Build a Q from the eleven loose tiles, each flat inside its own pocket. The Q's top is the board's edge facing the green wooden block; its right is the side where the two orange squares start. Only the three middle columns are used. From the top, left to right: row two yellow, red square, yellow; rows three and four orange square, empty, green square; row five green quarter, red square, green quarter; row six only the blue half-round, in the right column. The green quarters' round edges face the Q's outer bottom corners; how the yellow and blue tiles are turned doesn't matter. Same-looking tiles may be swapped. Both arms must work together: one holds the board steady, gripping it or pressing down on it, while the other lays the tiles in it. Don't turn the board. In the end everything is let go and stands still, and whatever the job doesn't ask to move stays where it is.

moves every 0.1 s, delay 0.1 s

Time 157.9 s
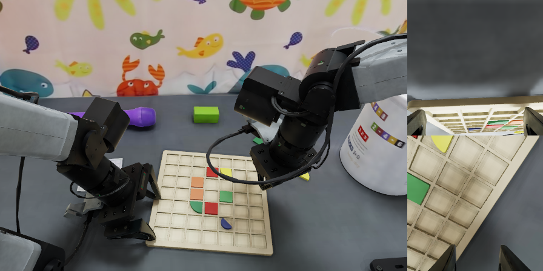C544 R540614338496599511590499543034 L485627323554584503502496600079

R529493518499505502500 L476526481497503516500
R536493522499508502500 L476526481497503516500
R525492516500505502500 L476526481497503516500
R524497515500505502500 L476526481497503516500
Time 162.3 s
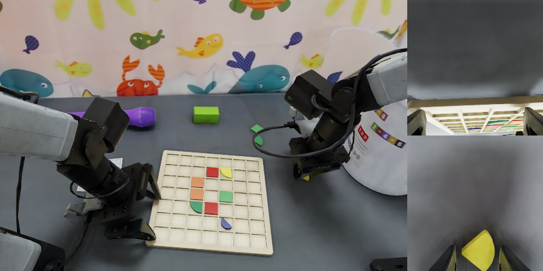C544 R563629354499599511598499519034 L485627323554584503502496600079

L476526481497503516500
L476526481497503516500
R500500500500500500484 L477525481497503516500
R500500500500500500484 L476526481497503516500
R500500500500500500492 L476526481497503516500
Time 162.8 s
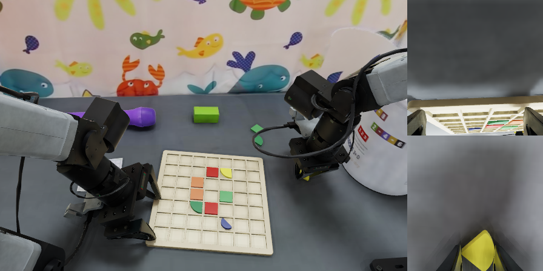C544 R563629354499599511598499519022 L485627323554584503502496600079

L476526481497503516500
L476526481497503516500
L476526481497503516500
R496485505503500503506 L476526481497503516500
R491469510506500505500 L476526481497503516500
R478464506504495503500 L476526481497503516500
R464461505503490502500 L476526481497503516500
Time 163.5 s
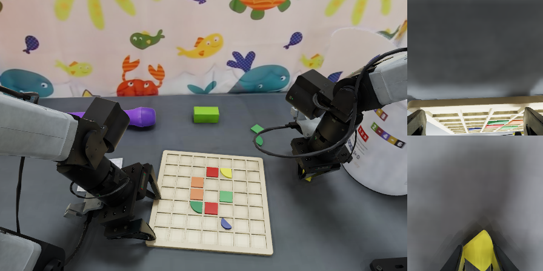C544 R564627353500599510598498519022 L485627323554584503502496600079

R464469504502490502500 L476526481497503516500
R462478497500490500500 L476526481497503516500
R460484491498490498500 L476526481497503516500
R455485489498488499500 L476526481497503516500
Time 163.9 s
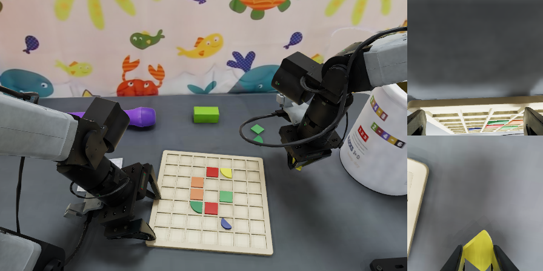C544 R553619351501600508595497532022 L485627323554584503502496600079

R453486489498490500500 L476526481497503516500
R453487488498491500500 L476526481497503516500
R452489487498491500500 L476526481497503516500
R451491487497491500500 L476526481497503516500
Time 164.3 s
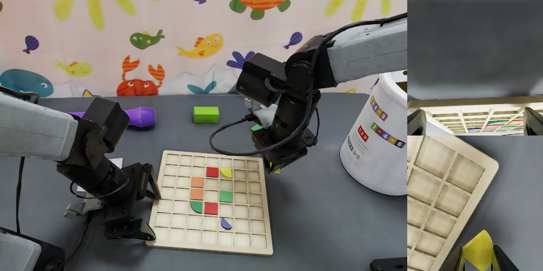C544 R541617348503600505590495543022 L485627323554584503502496600079

R451493488496491500500 L476526481497503516500
R451495488496491500500 L476526481497503516500
R452500490495489500500 L476526481497503516500
R454503493495487500500 L476526481497503516500
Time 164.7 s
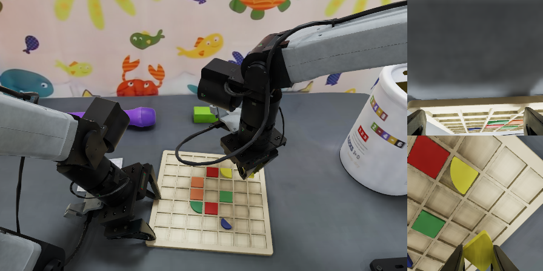C544 R528618344506600500585495553022 L485627323554584503502496600079

R459504495495487500500 L476526481497503516500
R467504500496488501500 L476526481497503516500
R473503504497490502500 L476526481497503516500
R478502505498492502500 L476526481497503516500
